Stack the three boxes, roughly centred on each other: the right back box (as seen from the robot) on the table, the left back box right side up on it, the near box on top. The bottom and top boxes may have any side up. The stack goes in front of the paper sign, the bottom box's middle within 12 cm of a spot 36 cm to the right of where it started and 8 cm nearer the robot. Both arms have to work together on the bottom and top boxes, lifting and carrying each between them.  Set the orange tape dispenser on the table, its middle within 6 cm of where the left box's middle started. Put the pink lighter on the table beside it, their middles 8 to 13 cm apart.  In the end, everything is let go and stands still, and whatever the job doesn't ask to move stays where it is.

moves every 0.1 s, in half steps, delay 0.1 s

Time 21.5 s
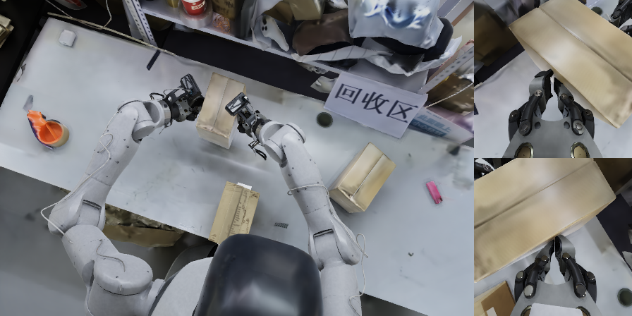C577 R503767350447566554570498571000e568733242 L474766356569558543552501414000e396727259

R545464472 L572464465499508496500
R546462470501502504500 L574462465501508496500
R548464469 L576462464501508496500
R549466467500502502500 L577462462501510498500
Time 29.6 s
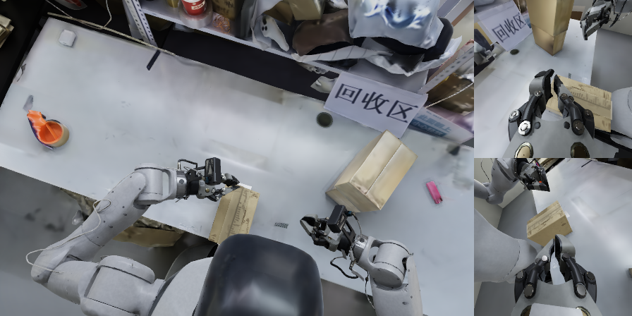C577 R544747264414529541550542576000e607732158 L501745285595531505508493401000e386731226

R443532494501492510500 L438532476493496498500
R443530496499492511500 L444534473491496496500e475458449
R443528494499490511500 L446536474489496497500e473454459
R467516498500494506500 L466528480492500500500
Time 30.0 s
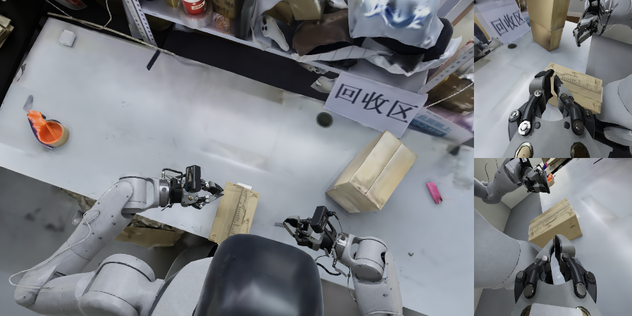C577 R533754262409523536542545579000e602739160 L490751280596527505509487401000e382725215

R468512498500496506500 L475526484492498500500
R464516497501496504500 L475526482492498500500e484470487
R462514495500494506500 L473530482492496500500e480462493
R479504497 L483520488
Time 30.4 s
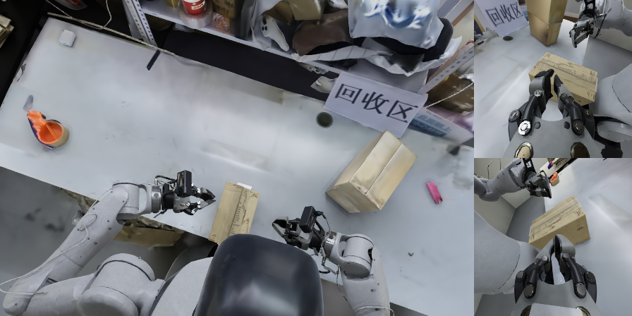C577 R526757261407520532538547580000e598743161 L484756276596526505510482402000e379719211

R483506498 L489518488494500501500
R481508497500498502500 L489516490496498499500e485472512
R479504497 L489518490496498499500e480464518
R483504498 L490520486
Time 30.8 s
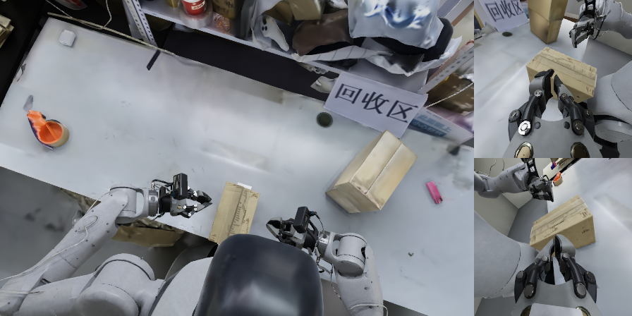C577 R522759261407519530536547581000e596745162 L482759274596526506512479403000e377715211

R487502499500498502500 L494514491496500501500
R489502497e504500507 L494510493e488474517
R489502499 L494508493496498499500e484468525
R489504499 L493514489
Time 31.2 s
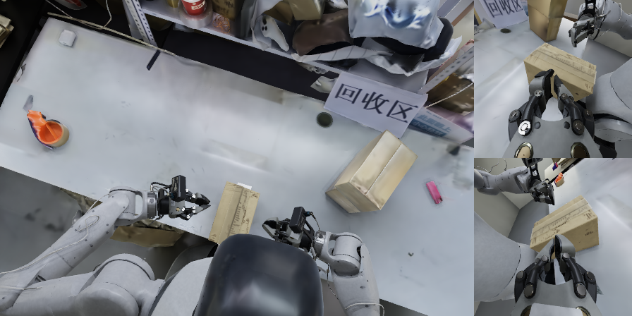C577 R519759261406517530534547581000e595746163 L481761273596526506512477403000e375711213

R489502499498498500500 L496512491
R491500498 L497508495e492480518
L499502496e491480521
L499504494
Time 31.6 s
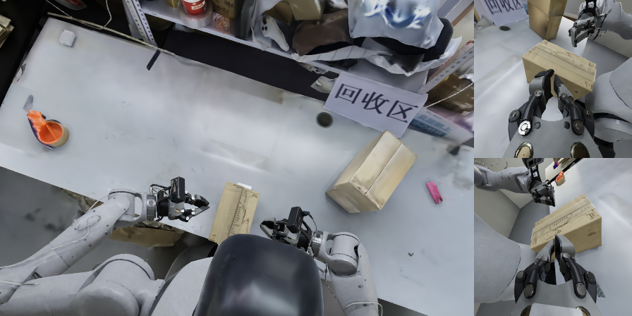C577 R517760260406518529534548581000e594747163 L480762272596526506513476404000e373707215

hold
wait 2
R495524505500498500500 L504524499498498500500
R492548508500496500500 L508548498
R488558509 L512560497
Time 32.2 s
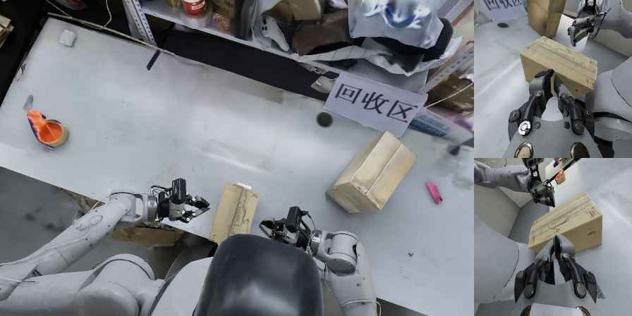C577 R517763261406518527533548582000e593748164 L480766271596526506513475404000e374708217

R484558508 L516560498
R481542507 L520544499e512530514
R481526507 L520528499e508518516
R483512506e505500511 L516514496
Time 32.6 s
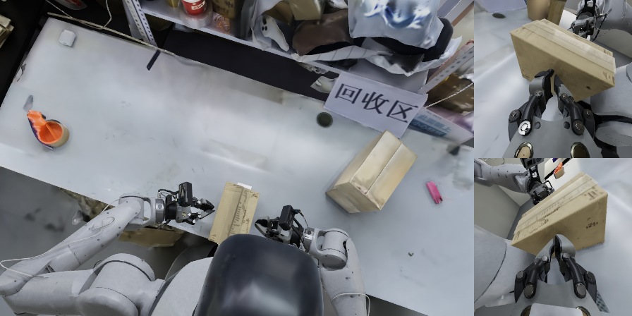C577 R514774262405518527532548582000e588751166 L484777270596526507514475404000e376715218

R487504505e515496511 L514504497
R492502502 L512502497
R490500502 L512498497
R488500501 L511498495
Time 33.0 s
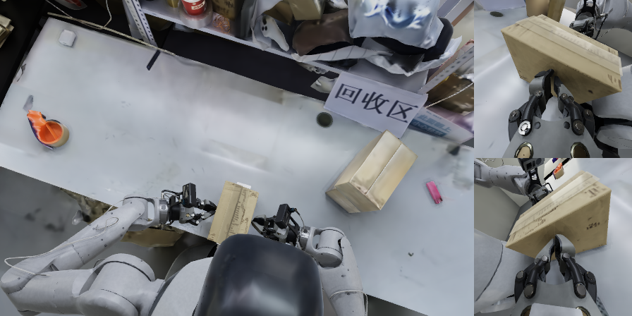C577 R512775263405518527533548582000e589751168 L486778270596527507514475404000e377717219

R484498500e511496510 L515496492e500500508
R485488498e521492509 L514486488e495490512
R486478493 L514472482
R486448493 L514442482499504494500
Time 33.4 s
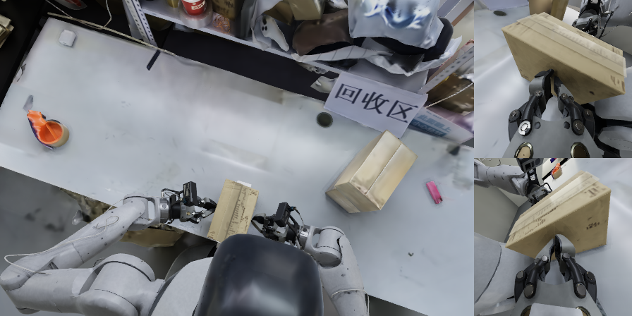C577 R511774264406519528534548581000e592750169 L486778271595529509516476404000e376715221

R486422493 L515416484499504494500
R488398493503496503500 L516392482499504494500
R490384492503496503500 L515376478500506494500
R492426494505498503500 L516418473499508494500
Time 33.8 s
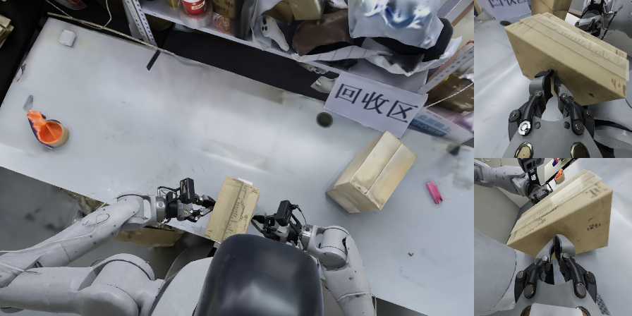C577 R511759264406519528534549580000e596748170 L485764272595529510518476405000e372705223

R492474494 L516464475499508496500
R491492496 L514482476499506496500e500504492
R491490496 L515480478499506494500e502506491
R491490496 L515480478498506492500
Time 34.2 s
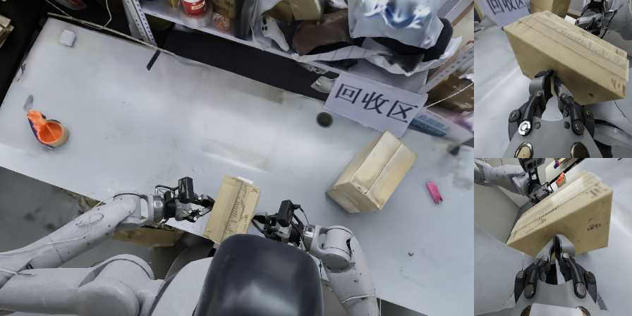C577 R511754264406519528534547581000e598747170 L485759272595529510517477404000e371700223

R491492496 L515480480498506492500
R491492496 L515480478498506492500
R491492496 L515480478499506494500
R491492496 L515480478499506494500
